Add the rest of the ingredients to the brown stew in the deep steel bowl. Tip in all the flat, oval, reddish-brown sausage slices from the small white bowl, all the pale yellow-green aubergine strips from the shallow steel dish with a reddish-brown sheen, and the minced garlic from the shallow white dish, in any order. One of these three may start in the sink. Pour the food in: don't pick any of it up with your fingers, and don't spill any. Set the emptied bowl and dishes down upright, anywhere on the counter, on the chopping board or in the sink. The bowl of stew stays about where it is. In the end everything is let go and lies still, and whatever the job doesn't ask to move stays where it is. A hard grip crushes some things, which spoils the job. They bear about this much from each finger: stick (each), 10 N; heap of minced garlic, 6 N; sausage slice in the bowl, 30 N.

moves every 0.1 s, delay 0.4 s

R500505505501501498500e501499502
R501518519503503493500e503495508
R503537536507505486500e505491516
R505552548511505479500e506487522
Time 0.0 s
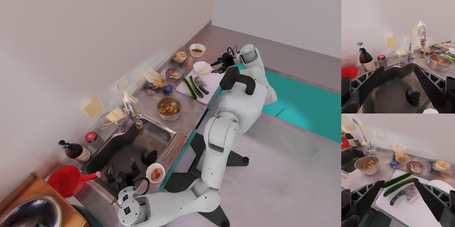C555 R575681484420558515516498599082e658685415 L434682310458529586590500544083e535685272

R509560554515504474500e506483527
R512562556518501471500e505480530
R515559553520498470500e503479530
R515551548522494470500e502479529
R512542540522491472500e500480526
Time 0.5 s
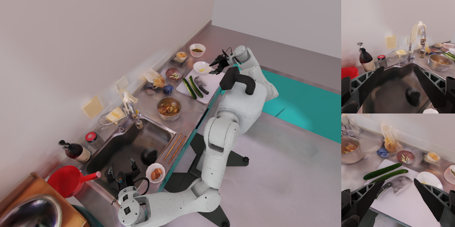C555 R578697502438572530521479595082e659681422 L434682310458529586590500544083e535685272

R508532530519490476500e499483522
R504523520514490482500e498487517
R502513511509493489500e499492510
R502506503503497495500e500497504
R500502500
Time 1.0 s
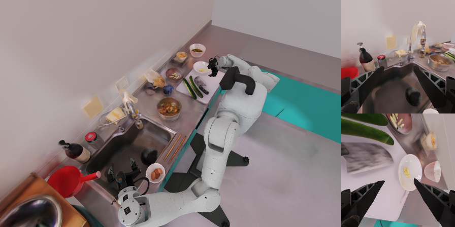C555 R585721529474577559493438578082e661671435 L434682310458529586590500544083e535685272

hold
hold
hold
hold
R499504504501500500478
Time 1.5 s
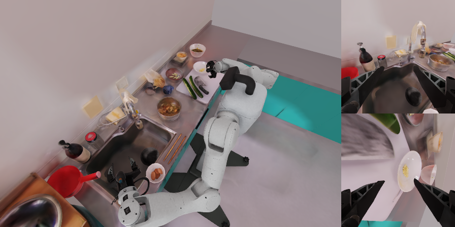C555 R586726532480574565478432570082e660668440 L434682310458529586590500544083e535685272

R498507507500500500478
R498509508500500500466
R497508508500500501476
R496510507499500501482
R496509507500500501492
R496509508500500500492
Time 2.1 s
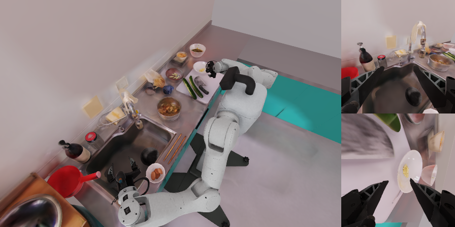C555 R585728535480573565478432570056e659668441 L434682310458529586590500544083e535685272

R496511508499501500495
R495511509
R497508505
R497506503499500501492
R496506504499500501492
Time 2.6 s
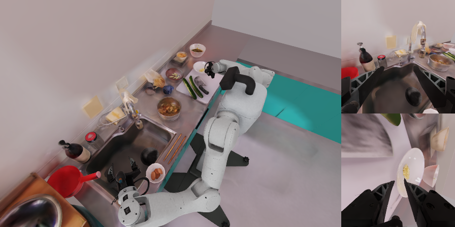C555 R584732539480573566477432569030e656669444 L434682310458529586590500544083e535685272

R498505503500500501475
R498502501500500501479
R499501499499500501492
hold
hold
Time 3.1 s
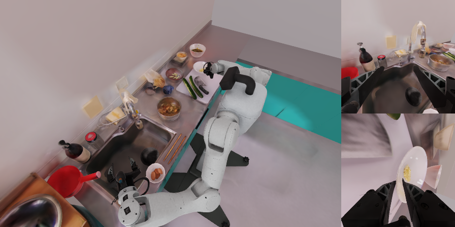C555 R583736542481573565478432570015e654670446 L434682310458529586590500544083e535685272

hold
R499496499
R499492499
R499480501
R499469503
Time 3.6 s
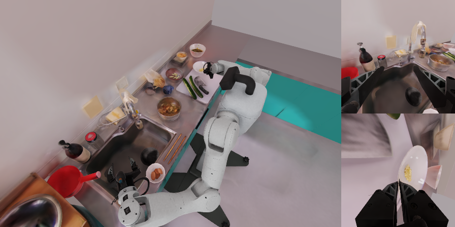C555 R583736542480573565478432570003e654670446 L434682310458529586590500544083e535685272

R497463505
R498465503
R498473502
R498481503
R499489503
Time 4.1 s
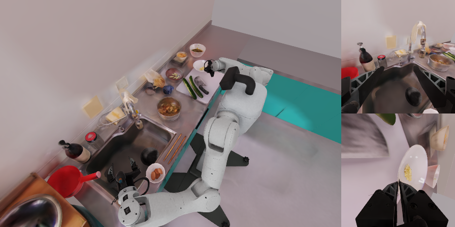C555 R583729541480574564478433571003e655668447 L434682310458529586590500544083e535685272

R499493503
R499495503
R498495503
R499495503
R499495503
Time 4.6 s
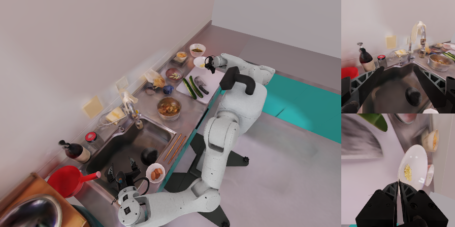C555 R583721541480574564478433571003e656666447 L434682310458529586590500544083e535685272

R499496502
R499497502
R499497502
R500498502
hold
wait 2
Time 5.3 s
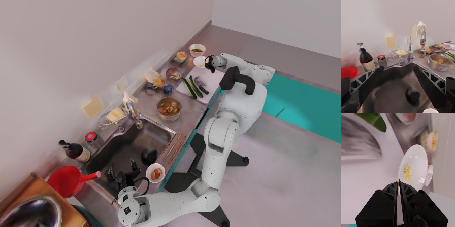C555 R583721542480574564478433571003e656666447 L434682310458529586590500544083e535685272

hold
R492501495500497500498e499502500
R469504481499489500498e495507501
R439508458497478501498e490514502
R415506436497469501498e485520503
R403499418499463500498e479523505
R401490404501458500498e474523507
R408481397505456500498e471522508
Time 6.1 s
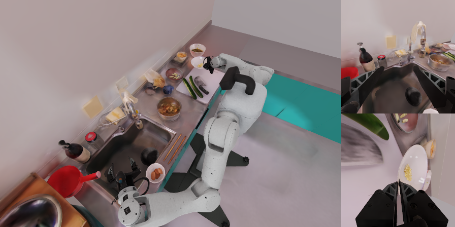C555 R574721537473574562470432567003e654668448 L434682310458529586590500544083e535685272

R422475399509457499498e469520509
R438472406511461499498e468516510
R455472420511467500498e472512509
R470478439510475500498e478508507
R484486463507485500498e486505504
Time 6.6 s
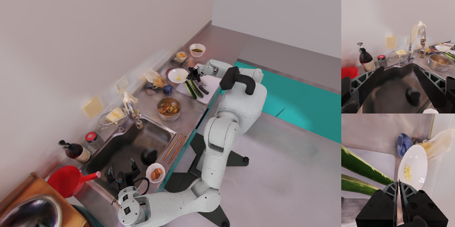C555 R528717494440573533432432527003e643678451 L434682310458529586590500544083e535685272

R494495483502494500498e494502501
R499500494
R500501496
R500501496
R500502496
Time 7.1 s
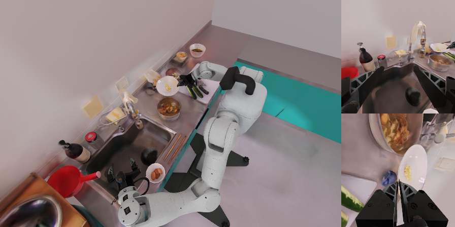C555 R510706465430570516428432483003e632683454 L434682310458529586590500544083e535685272

R500502496
R500501497
hold
hold
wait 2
R496500498501499501498
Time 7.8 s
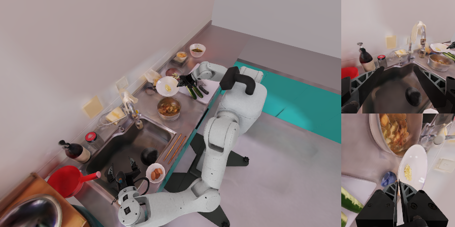C555 R510706464430570515428432483003e632683454 L434682310458529586590500544083e535685272

R492501497503499502498
R488500498507497504498
R487500497508496504498
R489501497507496503498
R488501496511494505498
R487501496515493506498
R492504493515492505498
R494503493516492505498
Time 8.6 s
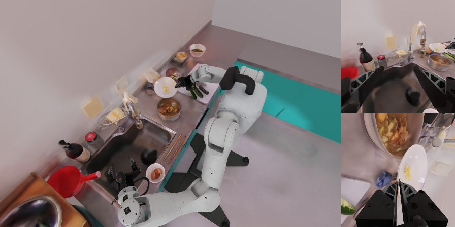C555 R505707462426565518433431474003e631684454 L434682310458529586590500544083e535685272

R496502493516492506498
R496501491515492507498
R498501492515492506498
R498501492514492506498
R499499494514493507498
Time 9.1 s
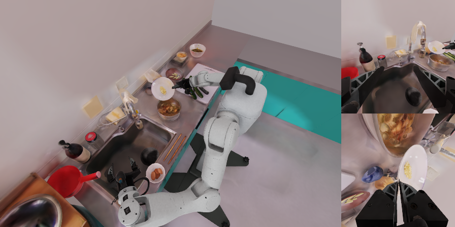C555 R499706459417551523445435447003e633683454 L434682310458529586590500544083e535685272

R499499494514493507498
R500498493513493508498
R500497494513493508498
R501497494513493508498
R502496494513494509498
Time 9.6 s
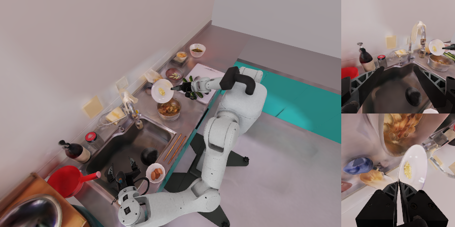C555 R497704455408532522463447424003e637680454 L434682310458529586590500544083e535685272

R502497493512494509498
R503499493512493509498
R504499494512493510498
R504499495511493509498
R502501498506496505498
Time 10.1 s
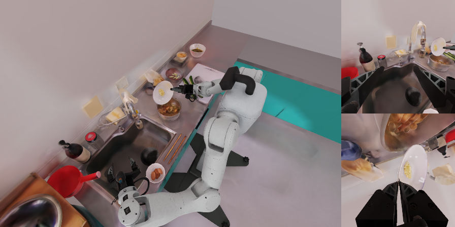C555 R497700451402511515482462409003e639678454 L434682310458529586590500544083e535685272

R502501499505498505498
R502497497507497507498
R501499498505497504498
R501499501
R501494501498500498498
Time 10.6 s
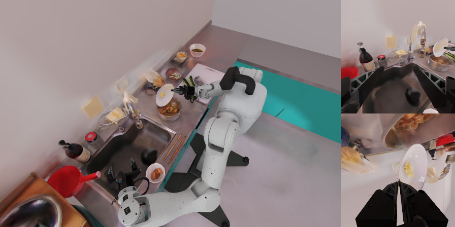C555 R498699447400495504497477403003e640678454 L434682310458529586590500544083e535685272

R500491501495500495498
R500486502493500493498
R500484501492500492498
R500486500494500494498
R500491500496500496498
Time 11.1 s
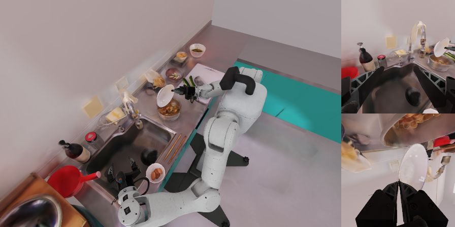C555 R499698446400494500501480402003e640677455 L434682310458529586590500544083e535685272

R501496502
R500497502
R500499502
R500499502
R500499502
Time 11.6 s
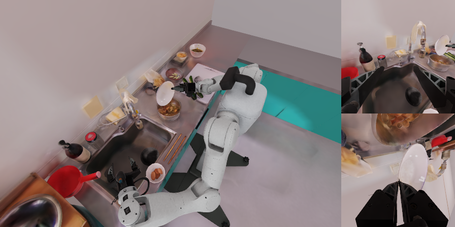C555 R499694446400505500498469405003e641670459 L434682310458529586590500544083e535685272

R500499502
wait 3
R499498508499503501498e500502499
R497493530496510502498e500506496
R496488561491519504498e500511493
R502485590487528506498e499515490
R515487611482535507498e500518487
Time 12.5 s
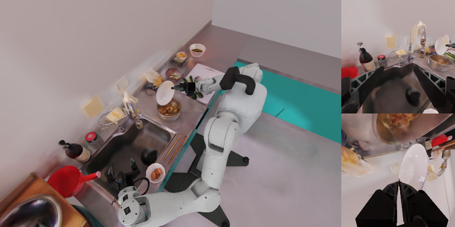C555 R499693447400505501497469405003e641670459 L434682310458529586590500544083e535685272

R534494625477539507498e500520484
R556505629473542508498e500521482
R578519622469545509498e500521480
R595536604465544510498e500521478
R603549580464541511498e501520477
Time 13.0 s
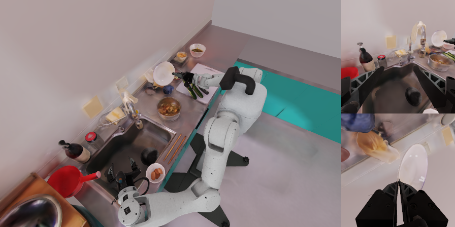C555 R503688489411503545461445427003e641676454 L434682310458529586590500544083e535685272

R604557554464538512498e501517477
R595559529465533514498e501515478
R581555510468528514498e501513479
R564546499474522512498e500510483
R544532494481516509498e500507487
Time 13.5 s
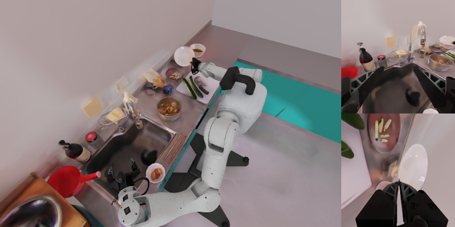C555 R548706540464538585449415516003e641687443 L434682310458529586590500544083e535685272

R525518495489509505498e500504493
R509506499497503502498e500501497
R502501501
hold
hold
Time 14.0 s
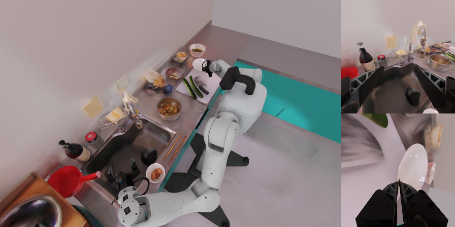C555 R582730542485571568486430570003e641692435 L434682310458529586590500544083e535685272

hold
hold
hold
hold
R501506499499500499498
R501512498
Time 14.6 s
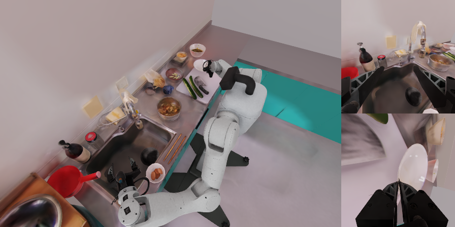C555 R583731541485572568488431571003e641693434 L434682310458529586590500544083e535685272

R500509498499500499498
R500506499
R500505500
R500505500
R500504500
R500502500500500500520
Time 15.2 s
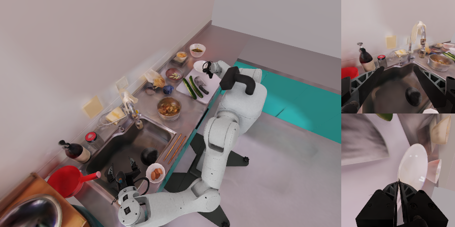C555 R583734541486573567487432572003e641693433 L434682310458529586590500544083e535685272

R500501500500500500520
R500501500500500500513
R500502499
R501503498
R501503498
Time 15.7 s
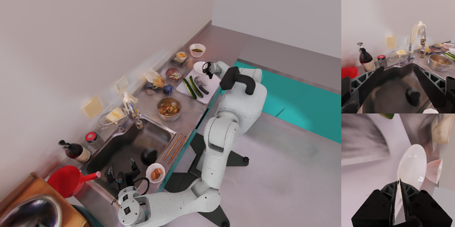C555 R583735541485573567487432572014e640693433 L434682310458529586590500544083e535685272

R501502499
R502497495
R502492491
R503489490500501500506
R503488491500501500506
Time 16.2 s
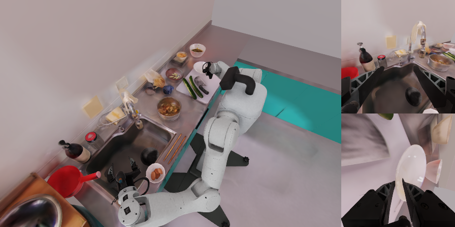C555 R583735541485573567487432572021e640693433 L434682310458529586590500544083e535685272

R504481484500500500506
R506473477
R506476479
R505481484
R503490492
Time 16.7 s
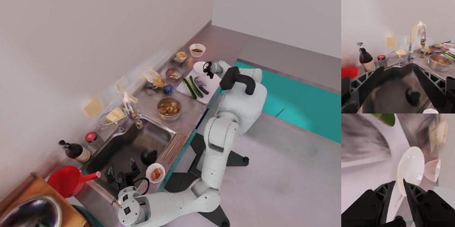C555 R584731536486574566488432573027e643693431 L434682310458529586590500544083e535685272

R501496499
hold
hold
R494501499499500500500e498500503
R475503496498498503500e492502509
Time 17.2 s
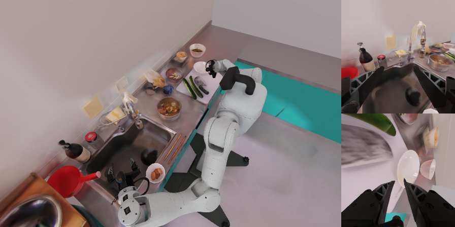C555 R586722528485573566487432572029e647691428 L434682310458529586590500544083e535685272

R450504491495494506500e483505517
R431504485493492508500e476505525
R420500480492490508500e470503531
R417497475491489507500e467499534
R421492475492489506500e466495535
R430489475493490503500e468491533
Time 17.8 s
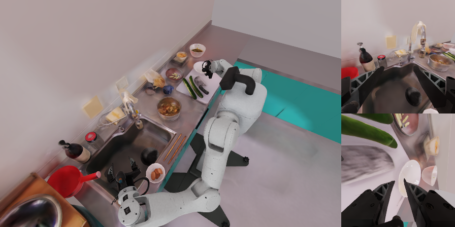C555 R573723526479575562488435575029e643692433 L434682310458529586590500544083e535685272

R443489477495491501500e471489530
R456490482496493501500e477488525
R470493487497495500500e483489519
R483495492498497499500e490492512
R493498495e495497505
